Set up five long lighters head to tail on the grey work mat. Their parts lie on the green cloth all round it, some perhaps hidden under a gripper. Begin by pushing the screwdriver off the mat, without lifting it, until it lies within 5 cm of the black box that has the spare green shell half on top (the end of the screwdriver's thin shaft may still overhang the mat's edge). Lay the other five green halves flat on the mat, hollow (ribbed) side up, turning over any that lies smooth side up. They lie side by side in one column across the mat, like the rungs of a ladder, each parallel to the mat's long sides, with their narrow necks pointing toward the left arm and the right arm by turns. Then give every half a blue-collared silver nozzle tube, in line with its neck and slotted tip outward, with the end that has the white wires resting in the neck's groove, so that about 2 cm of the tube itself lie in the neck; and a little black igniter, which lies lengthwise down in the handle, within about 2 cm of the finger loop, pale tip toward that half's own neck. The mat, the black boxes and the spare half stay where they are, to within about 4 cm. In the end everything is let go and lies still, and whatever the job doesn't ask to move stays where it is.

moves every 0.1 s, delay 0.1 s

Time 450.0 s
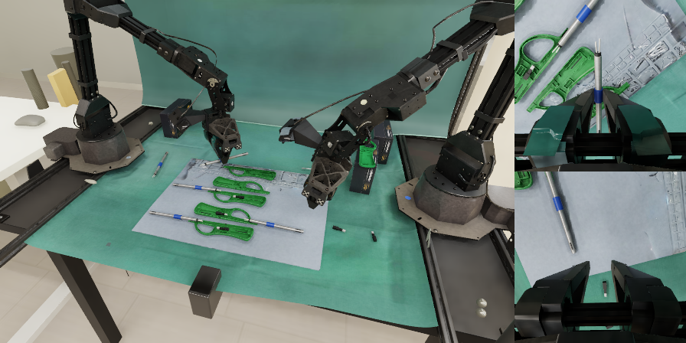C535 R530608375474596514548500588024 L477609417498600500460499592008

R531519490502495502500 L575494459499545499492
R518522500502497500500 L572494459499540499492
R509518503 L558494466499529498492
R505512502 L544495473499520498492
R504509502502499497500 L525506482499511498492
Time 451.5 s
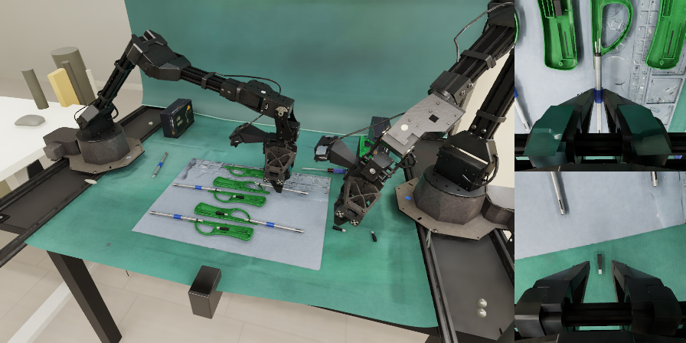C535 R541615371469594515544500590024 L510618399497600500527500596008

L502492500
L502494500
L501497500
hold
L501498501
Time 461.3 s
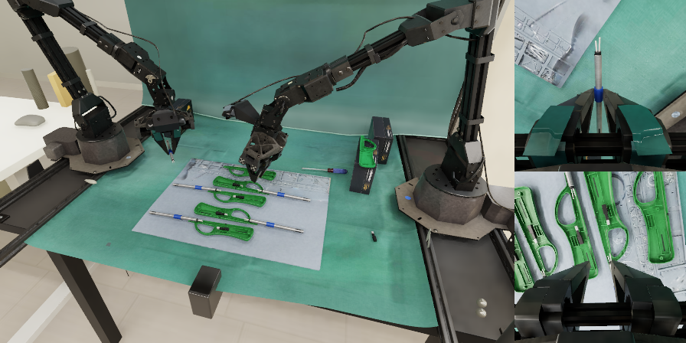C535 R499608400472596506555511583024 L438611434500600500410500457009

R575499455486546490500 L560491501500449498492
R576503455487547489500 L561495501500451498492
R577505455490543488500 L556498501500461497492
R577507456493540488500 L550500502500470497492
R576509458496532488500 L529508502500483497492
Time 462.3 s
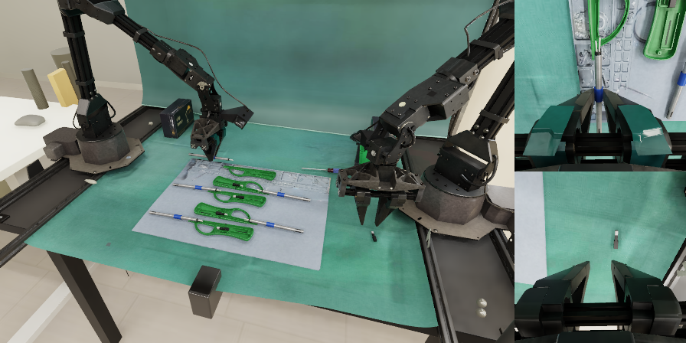C535 R557610362497600498600503492024 L466616433500600500472500404009

R512518505502501497500 L502496503
R508511505502501497500 L502496502
R506507504502501497500 L502496503
R506507503501501496500 L502496502
R506506503502501496500 L501497501
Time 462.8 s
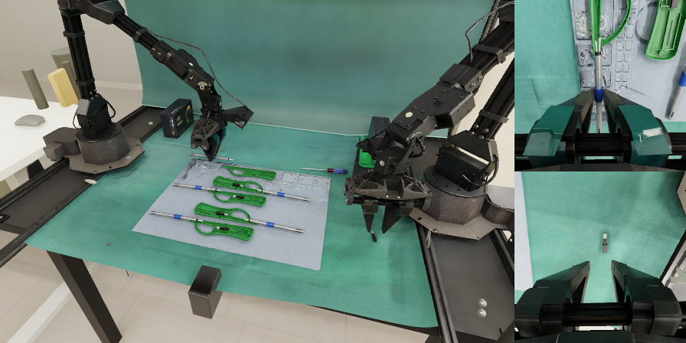C535 R560614362497600499600503492024 L466616434500600500473500404009

R506506503502501497500 L502497500
R504505503 L500498500
R503503502
R502501501
hold
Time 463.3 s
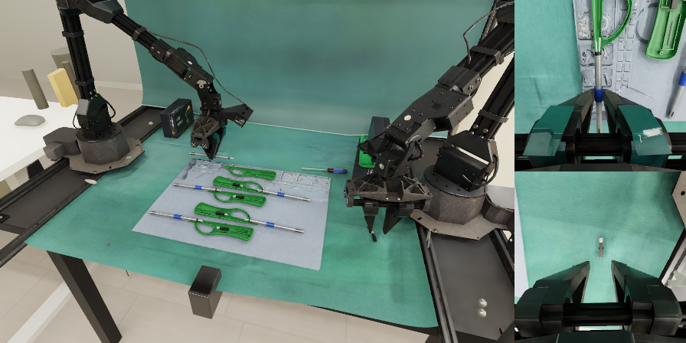C535 R561615363499600500600501492024 L466615434501600500473500404009

hold
R500510500 L501508500499499500492
R501519499499500499500 L503516500
R500521499 L502520500
R500519499 L499522500
R500511500 L498515499
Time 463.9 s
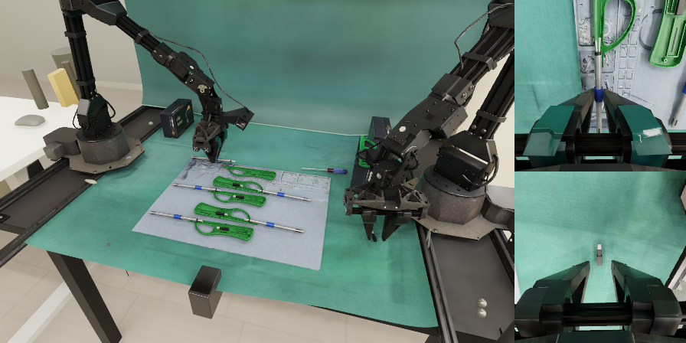C535 R562621362501600500600499491024 L467618434503600499473500404009

R500504500 L498509500
L498506500
L498506500
L499505499
L498505499
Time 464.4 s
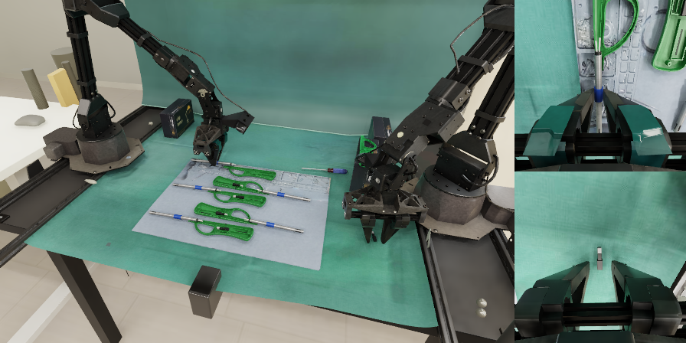C535 R561623362500600500600500491024 L467621434503600499474500404009

L499504500
L499502499
hold
hold
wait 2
R500500500500500500475 L500500500500500500515
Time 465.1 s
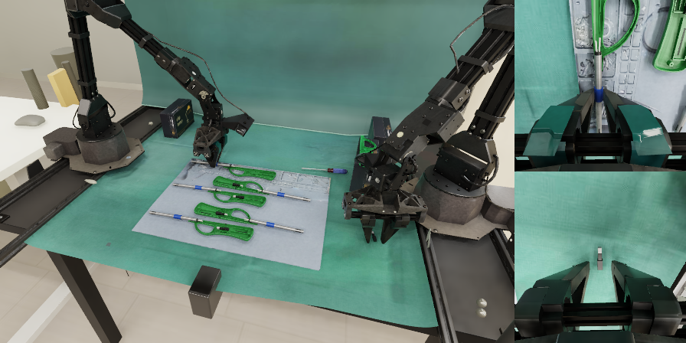C535 R561623362500600499600500492024 L467622434501600499473500404009

R500500500500500500475 L500500500500500500515
R500500500500500500488 L500500500500500500511
hold
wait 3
R498491500 L501491500
R497483499499501502496 L503482499500500498500
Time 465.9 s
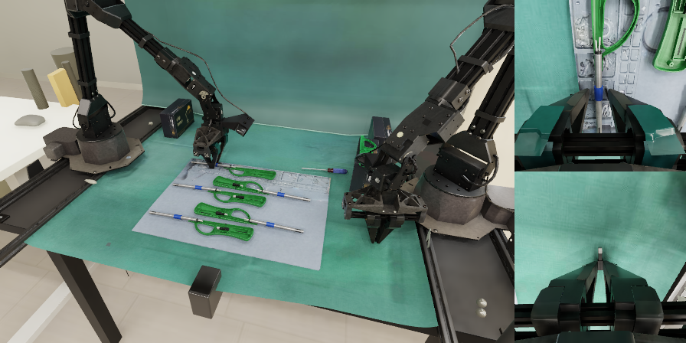C535 R562623362500600499600500492005 L467622434501600499473500404022

R485474509 L500469497499500493500
R473469519500502502496 L498459494499500488500
R454470536500496502496 L485449485496502477500
R443474548500487501496 L472444477494503468500
R436480556501476501496 L465442468490506460500
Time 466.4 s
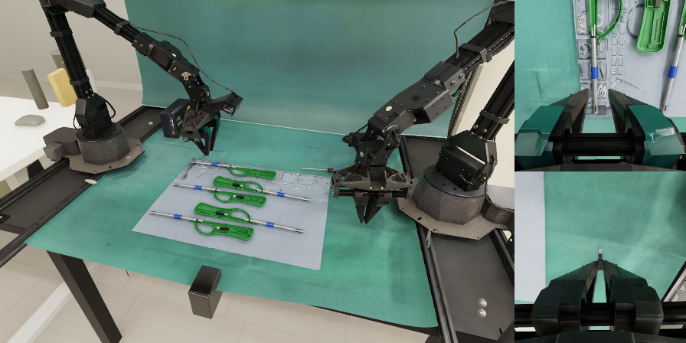C535 R553613371500600499600500497005 L463607432519598496473502404022

R434484557501467501496 L460445466487508457500
R432487558500459501496 L461454468486509464500
R432490558500455501496 L466460472487510472500
R431491559500453502496 L476474481491508483500
R430491559500451503496 L484483486494506490500
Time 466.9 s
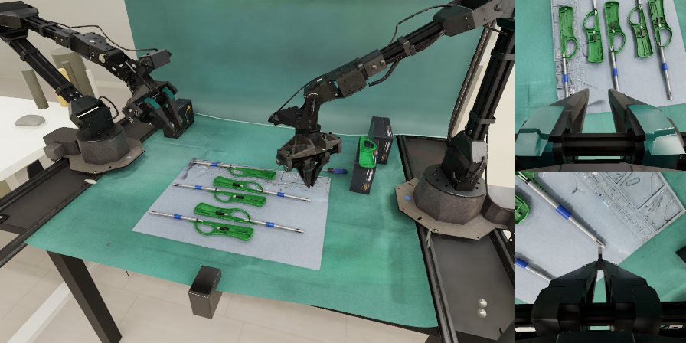C535 R526609397503600498583499556005 L446584419564572474462501408022

R431492558501455503496 L493492493497502496500
R433494557501459503496 L498497495
R443494547501470503496 L500501497
R454494538501479503496 L501503498
R471504522501490503496 L501502498
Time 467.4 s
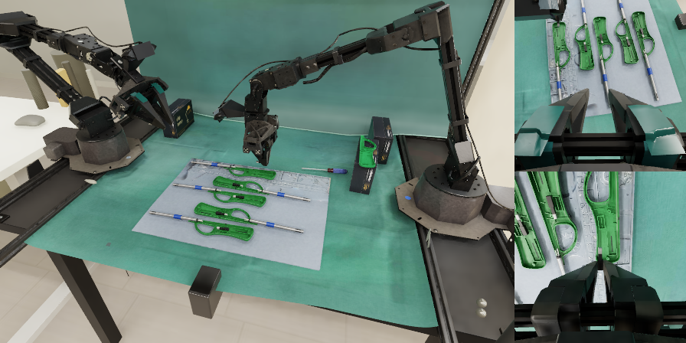C535 R500610421504600499531500595005 L443580417568566470459500409022

R486514508501497504496 L501502498
R491508503501499504496 L501501498
R494499501501499503496
R495494500
R495491501501500503496
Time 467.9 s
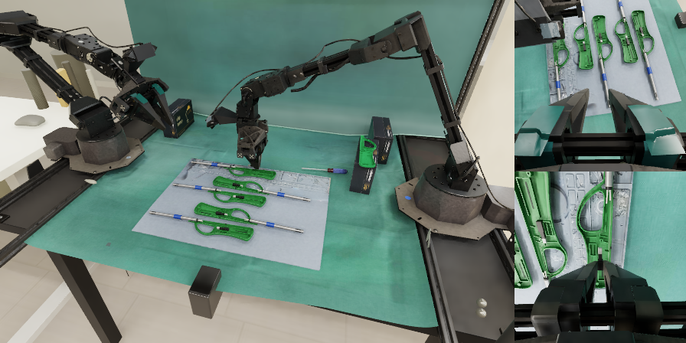C535 R496616424504600499526500597005 L443581417568567469459500409022

R495491500501500503496
R495492500
R496492500
R496492500
R496492500
R497492500
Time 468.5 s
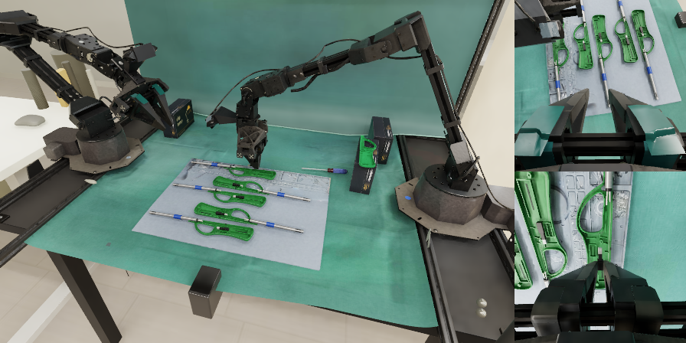C535 R496616425503600499526500597005 L443581417568567469459500409022

R498494501
R498497500
R498498500
R498498500
hold
hold
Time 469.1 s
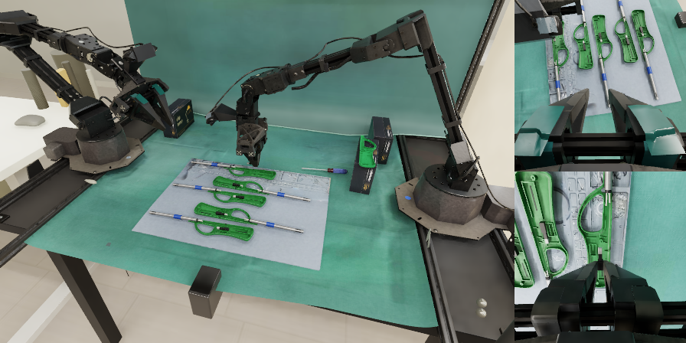C535 R495614425501600500526500597005 L443581417568567469459500409022

hold
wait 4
R500508500
R499516500
R500520499
R503524499
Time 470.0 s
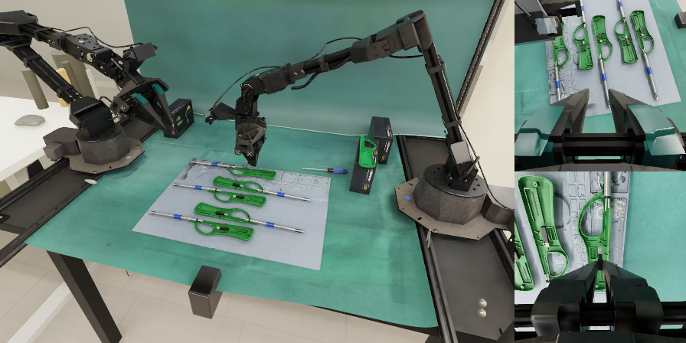C535 R494615425499600500526500597005 L443580417568567469459500409022

R505521498499500497496
R506516497499500497495
R507514497498500497496
R506514497498500497495
R506513498499499497495
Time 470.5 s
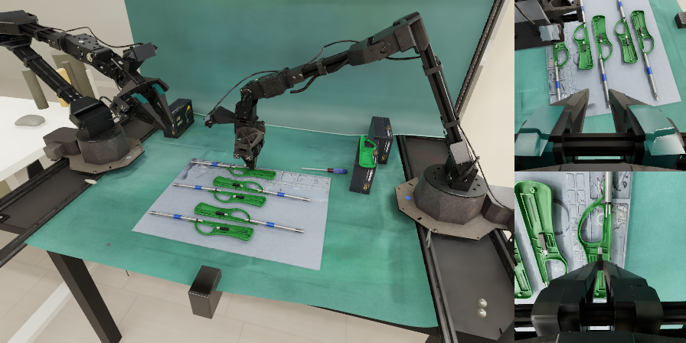C535 R493617425498600500526500597005 L443580417568567469459500409022

R507513497499499496495
R506510498499499497496
R504505499
R501502499
hold
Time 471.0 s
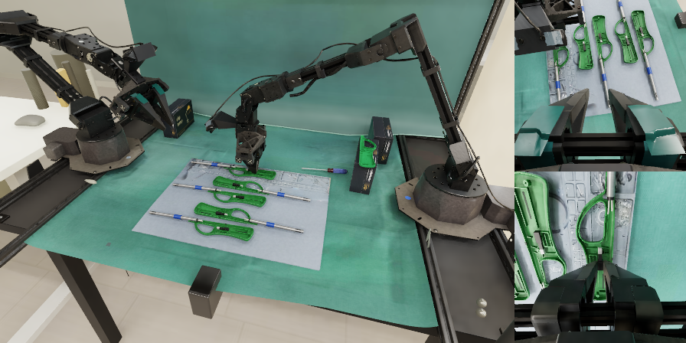C535 R494620425501600499525501597005 L443580417568567469459500409022

hold
hold
hold
R500500500500500500515
R500500500500500500515
R500500500500501500511
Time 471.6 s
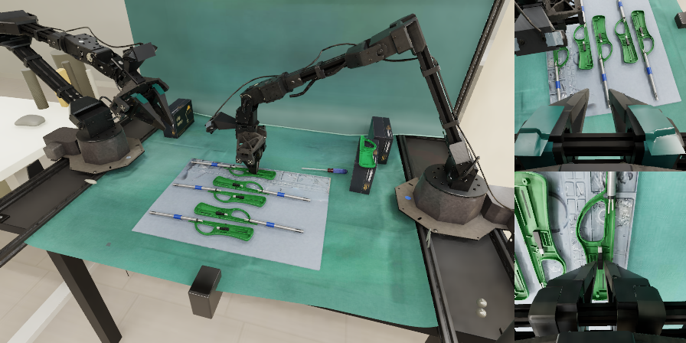C535 R495620425501600499525501597012 L443580417568567469459500409022

hold
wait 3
R499489501501500501500
R498478501501500502500
R507465495502500506500
R514452489503500510500
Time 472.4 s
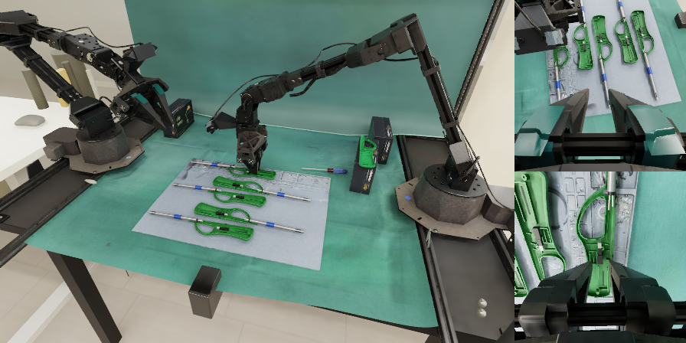C535 R496618424502600499525501597018 L443580417568567469459500409022

R532448476506499518500
R547450465508498524500
R554454458509497530500
R558460455508496533500
R561466455507495533500
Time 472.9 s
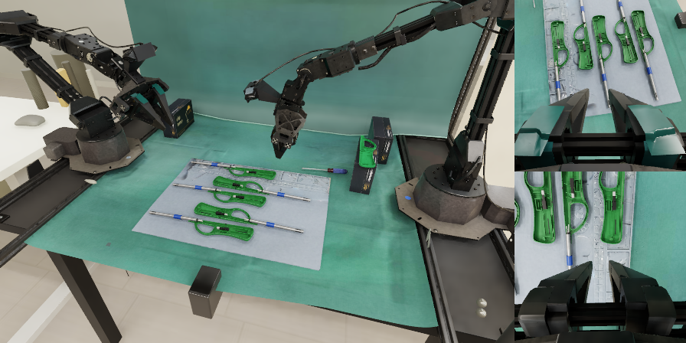C535 R513598412470595509524498597018 L443580417568567469459500409022

R561468455506494533500
R557473459504493528500
R551476461502491523500
R537485473501492514500
R524491482501494508500
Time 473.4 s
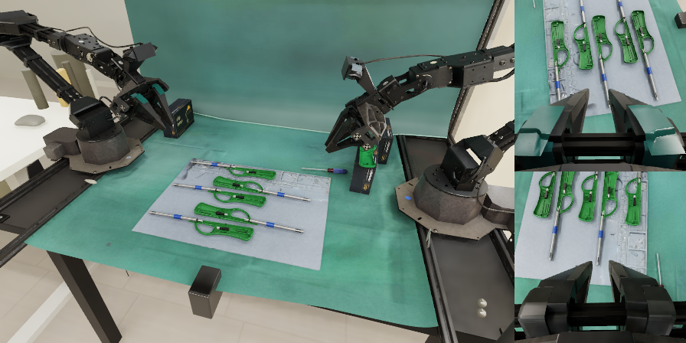C535 R538582393430571510515500599018 L443580417568567469459500409022

R512499491500497502500
R504503495
R500505499
R499505499
R499505499
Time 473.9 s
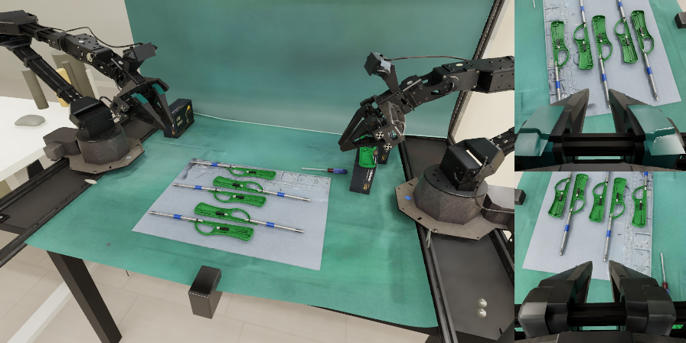C535 R543580390425566508511501599018 L443580417568567469459500409022

R499505500
R499504499
R500504500
R500502499
hold
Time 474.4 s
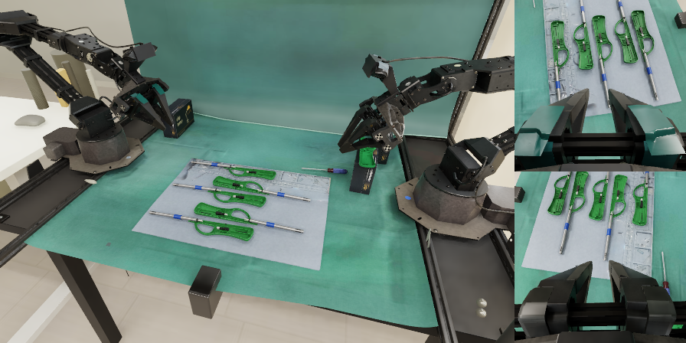C535 R543581390426567508511500599018 L443580417568567469459500409022

hold
hold
hold
hold
hold
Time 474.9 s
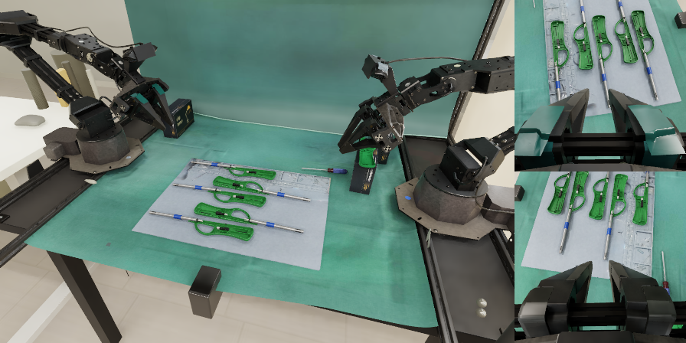C535 R543581390427568508511500599018 L443580417568567469459500409022

hold
hold
hold
hold
hold
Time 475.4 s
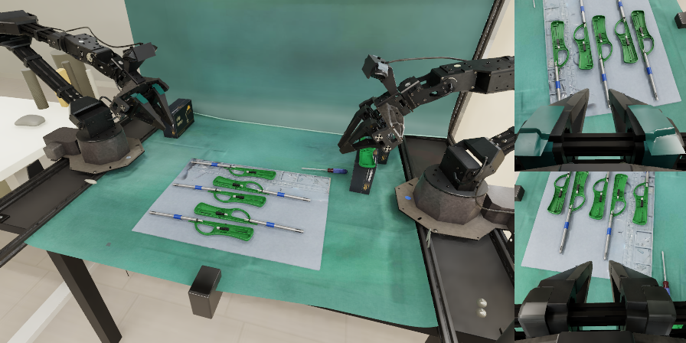C535 R543581390427568508511500599018 L443580417568567469459500409022

hold
hold
hold
hold
hold
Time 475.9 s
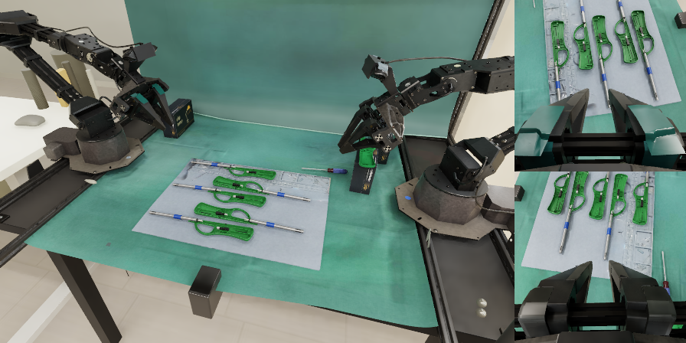C535 R543581390427568508511500599018 L443580417568567469459500409022

done
